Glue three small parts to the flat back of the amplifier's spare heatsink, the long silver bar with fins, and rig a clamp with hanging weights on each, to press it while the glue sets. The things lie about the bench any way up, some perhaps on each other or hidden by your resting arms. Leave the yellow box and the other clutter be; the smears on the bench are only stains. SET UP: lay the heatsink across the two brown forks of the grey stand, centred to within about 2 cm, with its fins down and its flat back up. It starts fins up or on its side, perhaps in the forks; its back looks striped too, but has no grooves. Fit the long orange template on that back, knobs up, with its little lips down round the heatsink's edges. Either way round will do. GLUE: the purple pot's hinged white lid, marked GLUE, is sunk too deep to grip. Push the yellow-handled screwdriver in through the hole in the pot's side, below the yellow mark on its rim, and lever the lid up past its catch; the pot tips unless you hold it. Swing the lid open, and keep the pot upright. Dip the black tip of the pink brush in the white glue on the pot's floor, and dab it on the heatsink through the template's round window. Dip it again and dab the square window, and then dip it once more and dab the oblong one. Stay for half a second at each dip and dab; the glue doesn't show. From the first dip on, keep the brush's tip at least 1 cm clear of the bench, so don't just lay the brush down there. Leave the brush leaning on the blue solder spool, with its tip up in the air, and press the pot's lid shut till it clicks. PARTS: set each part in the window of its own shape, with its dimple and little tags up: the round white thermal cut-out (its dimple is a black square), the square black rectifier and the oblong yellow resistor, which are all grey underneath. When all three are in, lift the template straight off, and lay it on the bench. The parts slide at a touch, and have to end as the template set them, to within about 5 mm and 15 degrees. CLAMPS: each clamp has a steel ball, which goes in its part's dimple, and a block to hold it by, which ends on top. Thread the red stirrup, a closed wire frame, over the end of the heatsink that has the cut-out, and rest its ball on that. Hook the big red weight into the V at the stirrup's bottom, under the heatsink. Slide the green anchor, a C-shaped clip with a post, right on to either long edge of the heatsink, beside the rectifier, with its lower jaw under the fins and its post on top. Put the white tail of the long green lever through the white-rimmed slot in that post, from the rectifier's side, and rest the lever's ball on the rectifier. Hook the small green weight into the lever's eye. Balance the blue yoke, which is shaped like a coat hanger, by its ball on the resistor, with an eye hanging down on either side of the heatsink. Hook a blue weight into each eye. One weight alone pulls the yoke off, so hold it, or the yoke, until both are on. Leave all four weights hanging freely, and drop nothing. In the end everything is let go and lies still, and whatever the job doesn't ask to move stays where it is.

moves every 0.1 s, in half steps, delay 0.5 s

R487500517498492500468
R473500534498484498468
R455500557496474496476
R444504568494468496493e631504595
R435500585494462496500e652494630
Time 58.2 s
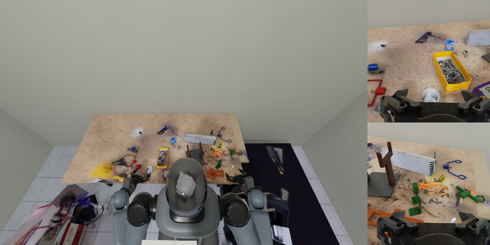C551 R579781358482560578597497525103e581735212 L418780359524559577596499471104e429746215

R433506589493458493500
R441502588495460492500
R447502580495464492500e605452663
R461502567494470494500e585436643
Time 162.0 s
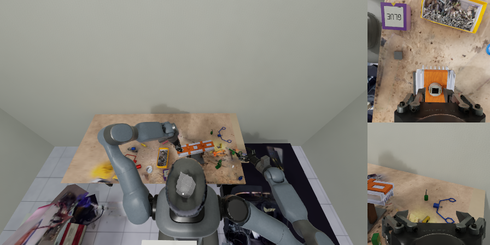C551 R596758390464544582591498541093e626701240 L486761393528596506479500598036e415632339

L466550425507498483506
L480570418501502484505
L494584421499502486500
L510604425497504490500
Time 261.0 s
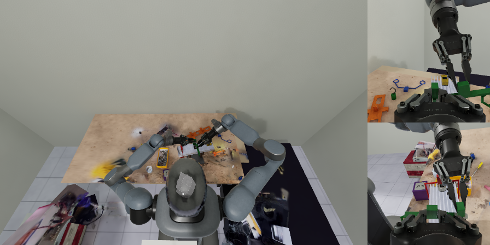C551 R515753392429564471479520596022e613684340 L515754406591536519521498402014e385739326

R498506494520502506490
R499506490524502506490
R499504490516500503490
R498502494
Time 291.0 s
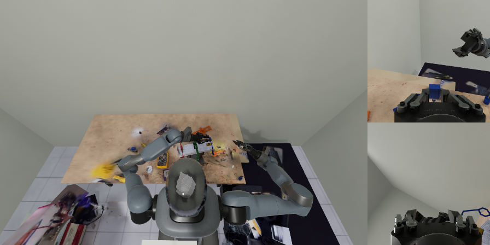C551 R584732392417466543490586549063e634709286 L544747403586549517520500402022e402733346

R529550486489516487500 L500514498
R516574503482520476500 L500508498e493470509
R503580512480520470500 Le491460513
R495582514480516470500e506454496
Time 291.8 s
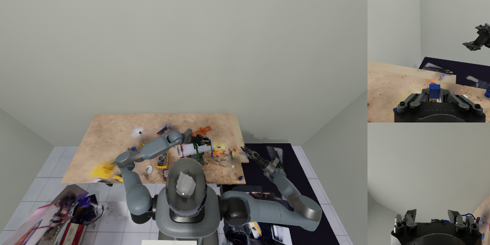C551 R597745387425480563509591540063e635704274 L544754403585551517520499402022e399725349

R500504498
hold
hold
hold
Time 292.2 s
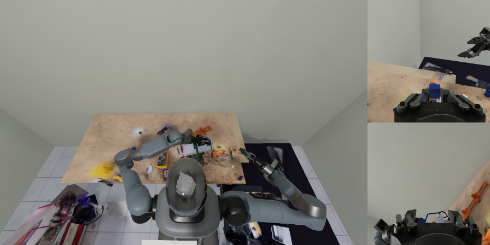C551 R595755389428495569523592531063e636698274 L544754403584551517520499402022e398721350

hold
hold
hold
hold
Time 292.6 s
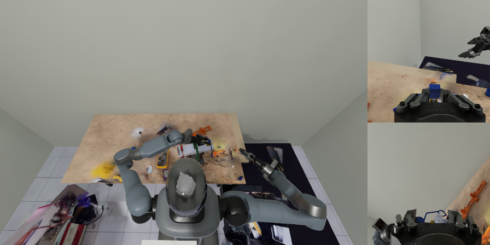C551 R595755389428495569523592531063e636698274 L544754403584551517520499402022e398720351

L500504500498500502490
L500508500498500504490
L502510500e503474510
L504512498e499470510
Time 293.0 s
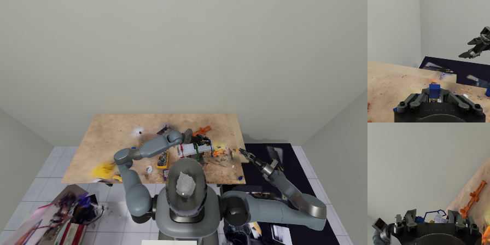C551 R595755389428495569523592531063e636698274 L544754403584551517520499402022e398719351

L500508500
L498504500
hold
L500500500500500500515
L500500500500500500515
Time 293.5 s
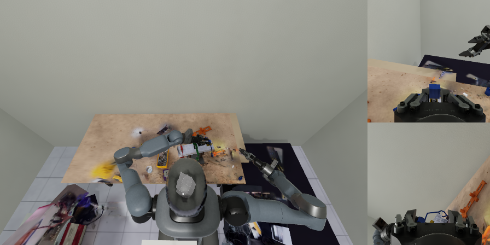C551 R595755389428495569523592531063e636698274 L544755403584552516520499402022e398717352

L500500500500500500513
L500500500500500500505
hold
hold
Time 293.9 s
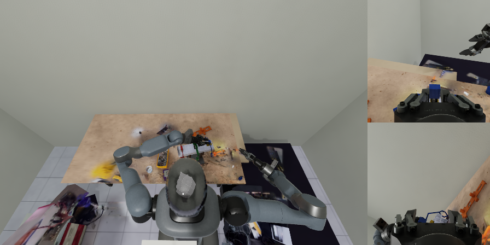C551 R595755389428495569523592531063e636698274 L544756403584553516520499402022e398715352

hold
hold
hold
hold
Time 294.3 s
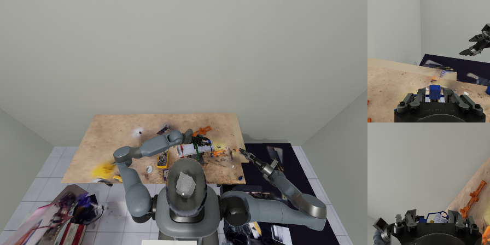C551 R595755389428495569523592531063e636698274 L544756403584553516520499402036e397715352

hold
L480488494
L459476491
L444466494502502504500
L444464494504504506500e459446483
L425462510511508517500e461422487
L404466522518514529500
L385460537523516538500
L374460542523516542500
L364466541524516546540
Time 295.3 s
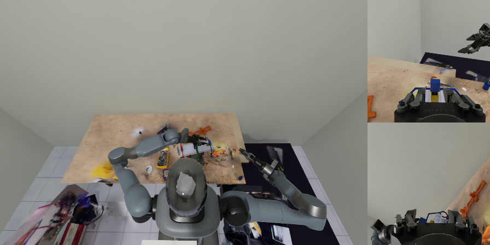C551 R595755389428495569523592531063e636698274 L534751403582554516519500402036e391708348

L363472537524514548540
L360490525524514548538
L360504515524514548519
L361524503522512550508
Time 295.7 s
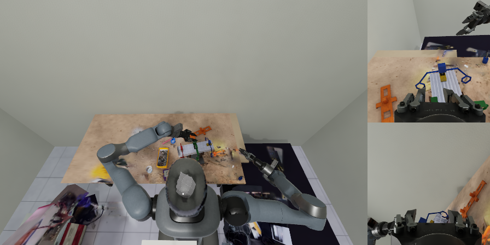C551 R595755389428495569523592531063e636698274 L511744407568571516505517402036e384692345

L366530495522512550500
L366538489522512550500
L369540488522512548500
L371544486520514548500
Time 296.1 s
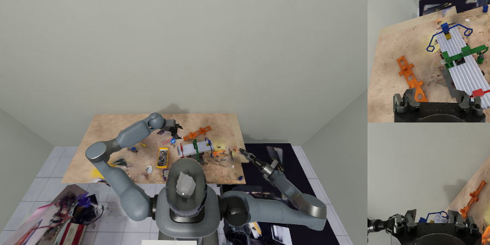C551 R595755389428495569523592531063e636698274 L482742414542587524486533407081e379678338

L371546486520516548500e466520451
L375552486519520544500e460538445
L381564482515522539500
L385570485511526535500
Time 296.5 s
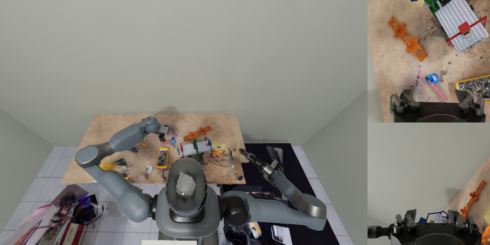C551 R595755389428495569523592531063e636698274 L453749414511592539466540415083e373673329

L391572487509528533500
L391576489508530531500
L397580488506534529500e473550416
L392586489504536526500e477550414
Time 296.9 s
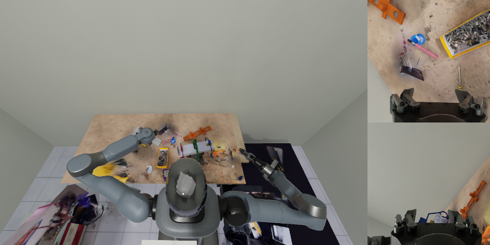C551 R595755389428495569523592531063e636698274 L425758414488584553442537428083e366677317

L388590491502538524500
L382594493502538524500
L374598492502540528500
L390584491500532524500
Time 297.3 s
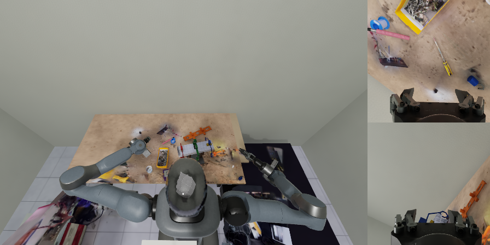C551 R595755389428495569523592531063e636698274 L404772413483576563419526447083e360684303

L406568493500524520500
L434546497501520514500
L448538494499514510500
L472518500502506506500
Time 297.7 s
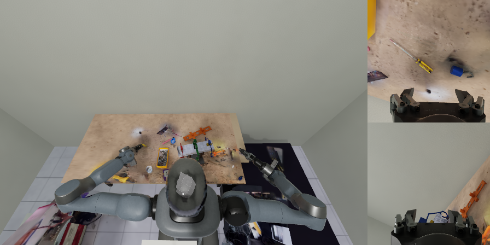C551 R595755389428495569523592531063e636698274 L383789414491571570403511477083e357690291

L488508501
hold
hold
hold
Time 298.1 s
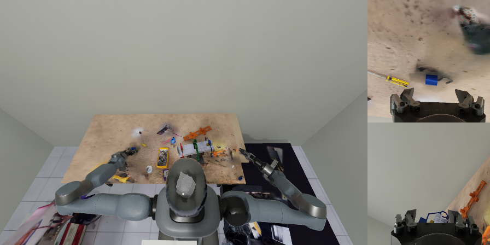C551 R595755389428495569523592531063e636698274 L369799413495570571400501492083e357691289

hold
L497518516500498500500
L496530530
L496526524498498500500
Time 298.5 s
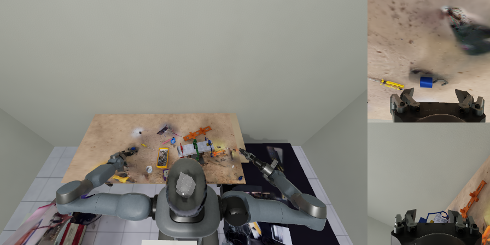C551 R595755389428495569523592531063e636698274 L368800413494569572400500492083e357691292

L493522517
L494522520500498500500
L497520518
L495514510
L497512510
L499512510
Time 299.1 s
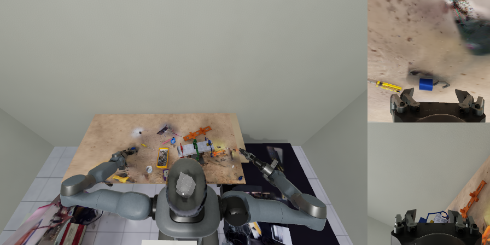C551 R595755389428495569523592531063e636698274 L367805418493570571400500490083e359691299

L499510508
L497510508
L499508508
L500506506
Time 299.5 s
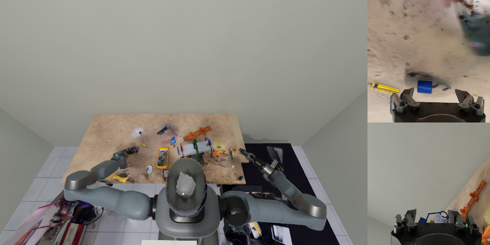C551 R595755389428495569523592531063e636698274 L367808421493570571401500490083e360691304

L500504506
L500506506
L500502504500498500460
L500500502500498500460
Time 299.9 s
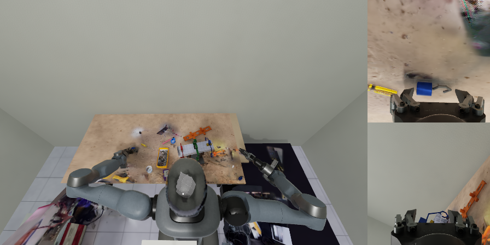C551 R595755389428495569523592531063e636698274 L367810422493570571401500490083e361692307

L502498502500500500460
L504498502500500500460
L504498502500500500460
L504500500500500500460
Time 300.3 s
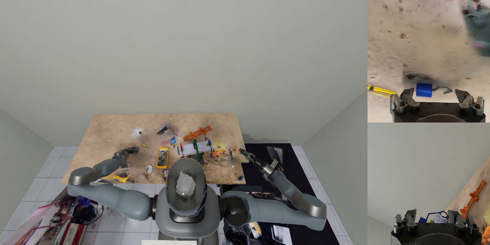C551 R595755389428495569523592531063e636698274 L366811423492570571401500489074e361692309

hold
hold
hold
hold
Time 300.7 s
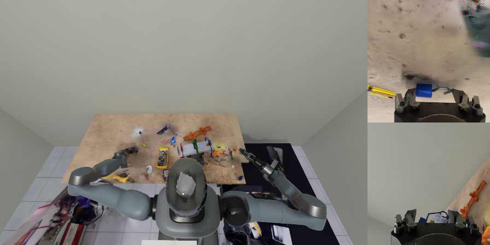C551 R595755389428495569523592531063e636698274 L366811423492570571401499489071e361692309

hold
R480496500509496493481 L500478502
R462492499519494487481 L502458502
R442484499528490482485 L513434507490494495490
R432482497532488478495 L530428506481488492490
R426478498536486477500 L547412518477484490490
R422478498538486477500e491542489 L553416514469482487490
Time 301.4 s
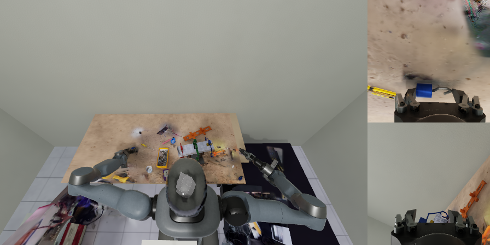C551 R594756389427496568525591533058e636699274 L367811423492571570401499489071e361691308

R428478500536488479500 L553420516469482487490
R432478499532488480500 L545424518473482490490e518482548
R436480499530488480500 L537434509475482492490e520484548
R438482497529490482500 L540440507475484490490
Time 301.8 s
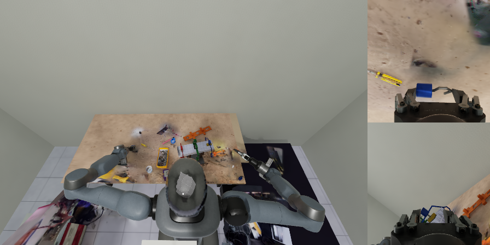C551 R581754388421494561535577554044e635704273 L371799422489580559402502480071e361688307

R440484497528490482500 L540444499475484490490
R440484495528490482500 L538444499479482490490
R440482495528488482500e494526504 L545448490479480490490
R438484495528488482500e492528503 L549448486477480488490
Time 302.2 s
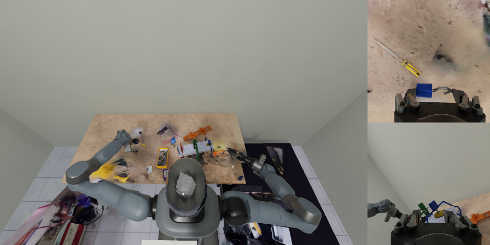C551 R568751387415494552540556573044e634710272 L382785423491592537406504467071e364683315

R438480499532490480500 L560448479477478488490
R434478497532488480500 L562450473477476488490
R424480494534486479500 L580450456475474484490
R420478494538486475500 L588450447475470482490
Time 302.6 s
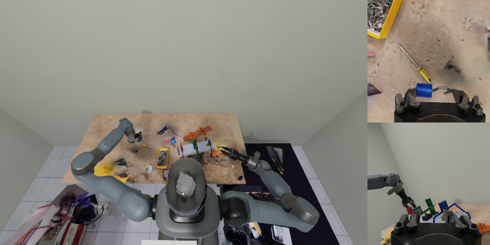C551 R556750386410497544541535584044e633714273 L392775420495598518411504454071e369678324

R418476493538484475500 L597452440475470482490
R420476494536484477500e488534523 L604452434475470482490
R420478494536486477500 L604454432476470480490
R420476494538486477500 L604454430476470480490
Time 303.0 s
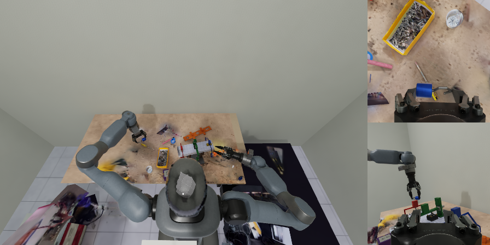C551 R543748386407503537537508592044e631719276 L407765412505600500421504439071e374672330

R418476491538484475500 L604454428476470480490e499478488
R418478491536484475500 L608454426476470480490e497480486
R430478492532486480500 L587464439479476484490
R442480493525488484500 L570472449483480487490
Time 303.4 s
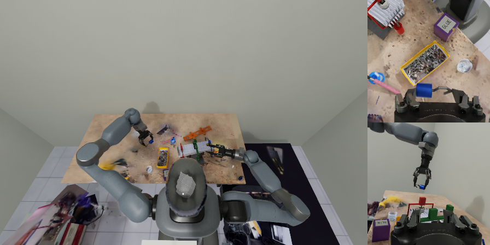C551 R528746385405512530527478594044e630724280 L429756399521596484437501422071e375669331

R450486494521492486500 L555476464487484491490
R452484492523492486500e482526529 L547478470491488491490
R443486491528488482500e477530540 L525488484496492496490
R430482492532486478500 L506496494e504480494
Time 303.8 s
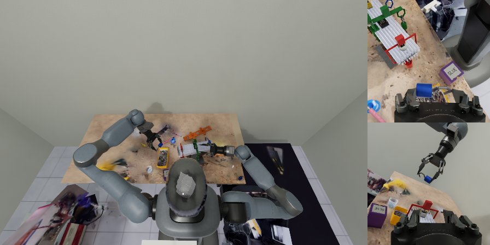C551 R513743384406522525511451587044e627729287 L450747384538589474455493411071e375667329

R416478491538484475500 Le510474499
R407476489542482471500
R403474486545480469500
R403474486545480469500
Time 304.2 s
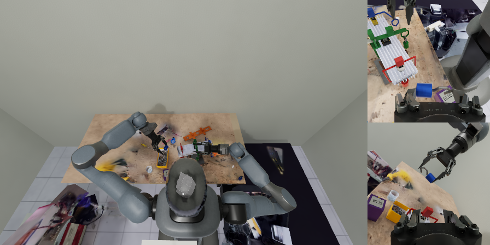C551 R504742384408530524499437577044e623734295 L459743378546584471463489408071e374666327

R411478487540482471500 Le510478501
R421480488536482475500 Le512474501
R441484489528486480500e448498568
R456488493521492486500e458500549
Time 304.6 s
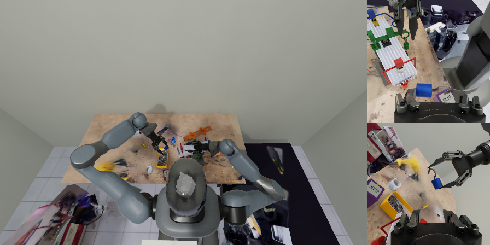C551 R487739384413542524477420555044e615738310 L459743378546584472463489408071e375663326

R476494494511496493500
R491498493 Le508486501
Le508486503
hold
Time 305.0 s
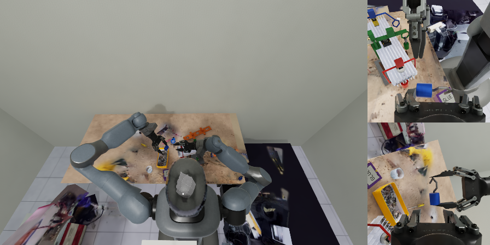C551 R472736383418551527457415530044e605739326 L459743378546584472463489408071e375661326

hold
hold
hold
hold
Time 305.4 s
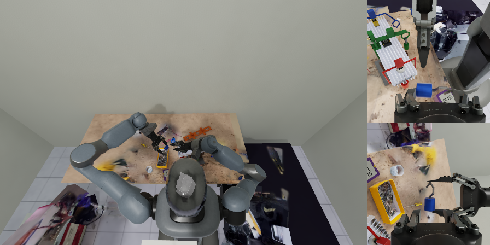C551 R469735382419552528454415526044e601739331 L459743378546584472463489408071e376660326

hold
hold
R483512507500498502500
R469524512498498504500
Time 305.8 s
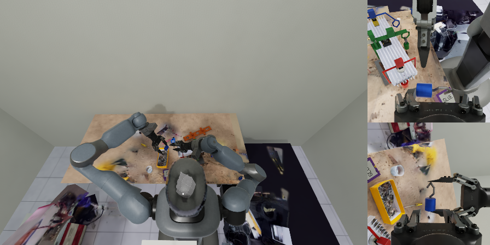C551 R469735382420552528454415526044e601739331 L459743378546584472463489408071e376660326

R467528511496498504500
R475522510498498504500
R479516510
R481516509
R484512505
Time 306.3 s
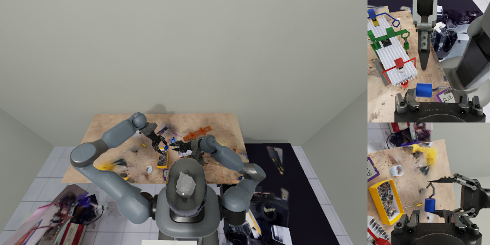C551 R466737383419551527454415525044e600740332 L459743378546584472463489408071e376659326

R488508505
R490508505
R490508505
R492506505
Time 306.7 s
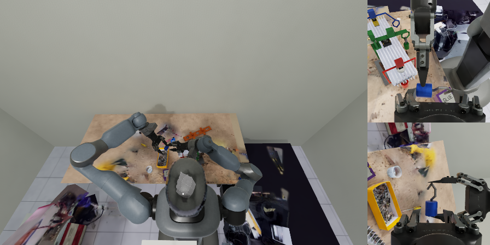C551 R462740384418550526455414525044e596742333 L459743378546584472463489408071e376659326

R492506503
R494504504
R496502504500500502460
R498502504500500502460
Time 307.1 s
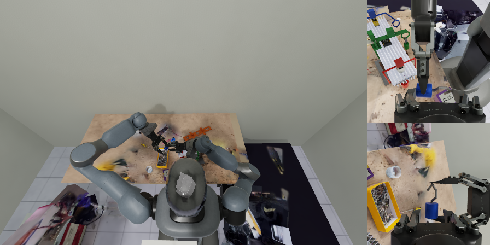C551 R459742385418551526455414525044e595743333 L459743378546584472463489408071e376659326

R500502502500500500467
R500500502500500500474
R500500502500500500474
R500500502500500500474
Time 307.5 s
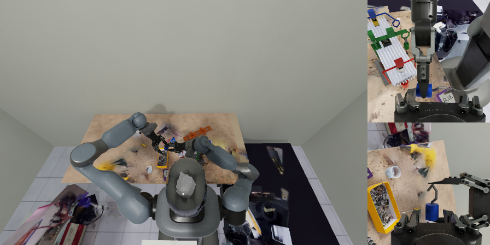C551 R458743385417550526456414525033e594743334 L459743378546584472463489408071e376659326

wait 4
L502500500498500500519
L502500500500500500519
L500500500500500500517
L498502500500500500506
hold
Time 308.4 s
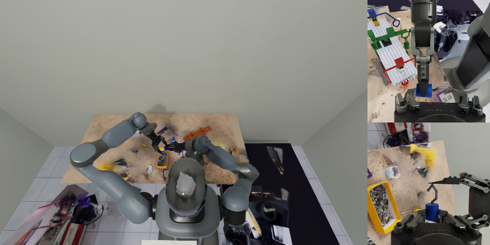C551 R458743385417550526456414525026e594743334 L459743378546584472463489408071e376659326

hold
hold
L487480507506496498500
L477458514510492497500
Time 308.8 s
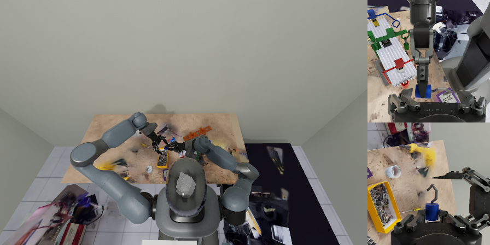C551 R458743386418550526456414526026e594743334 L459743378546584471463489408088e376659326

L464448523514488495500
L458450525514488495500
R521496510495502508490 L446472524510486497500
R543490519491502513490 L442492525506484498500
R573490538486506519490 L428512528500478500500
R585486545484506525490 L417516532500476500500
